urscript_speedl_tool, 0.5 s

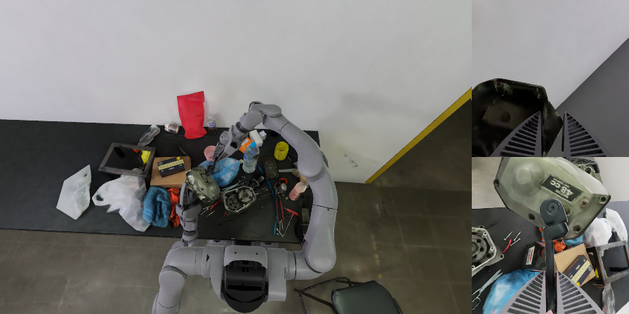R -100 1093 595, -53 83 -16, -82 -46 32, 12. L -220 1073 448, 5 -79 61, -71 -46 -53, 29. Camera 1524, 0 88 48, 100 0 0

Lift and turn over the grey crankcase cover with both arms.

speedl(in_tool([0.004, 0.028, -0.001, 0.11, -0.16, 0.05]), a=5) # right
rq_move(238) # right
speedl(in_tool([0.032, -0.003, -0.024, -0.25, 0.24, -0.29]), a=5) # left
rq_move(255) # left
